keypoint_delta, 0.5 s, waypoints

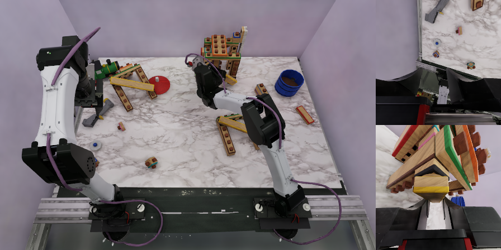R 154 749 684, 33 23 92, 60 -80 -1, 31. L -340 603 381, -27 95 16, 95 24 17, 65. Camera 848, 0 88 48, 100 0 0

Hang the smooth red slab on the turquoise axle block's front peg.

R501498501516475500479525501 L500500500496499499504501501
